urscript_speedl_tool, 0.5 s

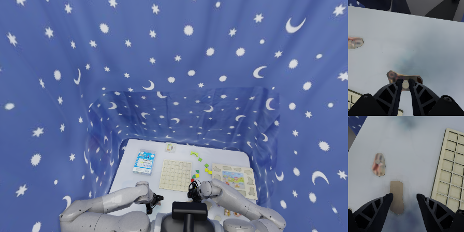R 129 1179 277, -41 91 -3, -18 -5 98, 41. L -94 1177 258, 20 98 1, -98 20 -8, 10. Camera 1242, 2 77 64, 100 -2 0

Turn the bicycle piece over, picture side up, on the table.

speedl(in_tool([-0.009, -0.021, 0.020, 0.03, -0.31, -0.06]), a=5) # right
rq_move(123) # right
speedl(in_tool([0.021, 0.041, 0.017, -0.36, -0.03, 0.02]), a=5) # left
rq_move(246) # left
